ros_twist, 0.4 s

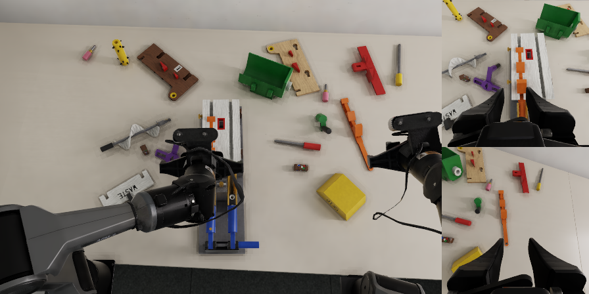R 291 -344 172, 61 -10 -78, 10 -97 20, 36. L 257 68 146, 61 4 -79, 6 -100 -1, 33. Camera -3 12 840, 38 3 -93, 5 -100 -1

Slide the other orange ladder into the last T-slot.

right_twist: {linear: {x: 0.074, y: -0.099, z: -0.045}, angular: {x: -0.23, y: -0.26, z: -0.10}}
right_gripper: {position: 0.036}
left_twist: {linear: {x: 0.001, y: 0.144, z: 0.012}, angular: {x: 0.06, y: 0.40, z: -0.13}}
left_gripper: {position: 0.033}
